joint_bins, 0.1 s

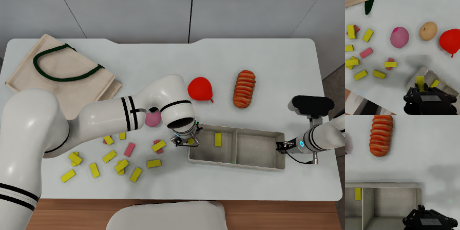R joints 84 71 -52 91 40 9 -54, 267 -343 64, 0 0 -100, -12 -99 0, 2. L joints -82 -108 142 63 -76 -70 -109, 303 -46 109, 2 -12 -99, 55 -83 11, 19. Camera 149 -6 841, 30 1 -96, -1 -100 -1

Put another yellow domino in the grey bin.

128 128 128 128 128 128 128 0 128 126 128 128 128 131 138 0
